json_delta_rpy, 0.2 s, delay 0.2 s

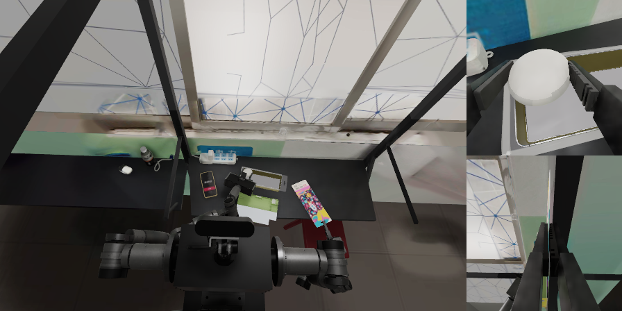R 266 -543 5, 98 22 0, 0 0 -100, 2. L 537 -110 74, 80 -33 -50, -39 -92 -1, 52. Camera -134 -8 1361, 52 -1 -85, 2 -100 3

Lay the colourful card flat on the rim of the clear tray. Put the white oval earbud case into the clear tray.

{"right": {"grip": 0.00}, "left": {"position": {"x": 0.0, "y": 1.7, "z": 0.5}, "rotation": {"roll": 0.2, "pitch": 0.0, "yaw": 0.2}, "grip": 0.44}}
